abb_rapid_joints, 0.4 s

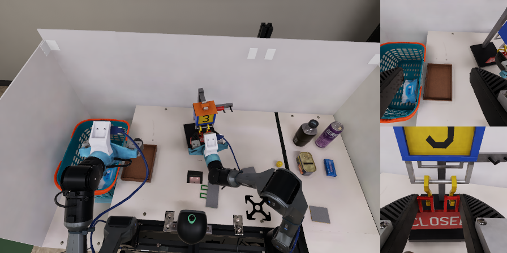R joints 53 106 -49 55 -49 -30, 392 2 130, 94 24 -26, 25 -97 0, 57. L joints 0 43 -68 -2 69 1, 217 288 328, 78 -1 -63, 0 -100 3, 97. Camera -142 44 952, 57 2 -82, 6 -100 1
T_ROB_R: MoveAbsJ [53.2,106.5,-48.9,55.3,-49.3,-30.3], vmax, fine, tool0;
T_ROB_R: g_MoveTo 56.7;
T_ROB_L: MoveAbsJ [-0.5,43.0,-68.2,-1.8,68.7,0.9], vmax, fine, tool0;
T_ROB_L: g_MoveTo 96.6;

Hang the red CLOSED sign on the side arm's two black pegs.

T_ROB_R: MoveAbsJ [53.9,105.6,-47.3,55.6,-50.2,-29.9], vmax, fine, tool0;
T_ROB_R: g_MoveTo 16.3;
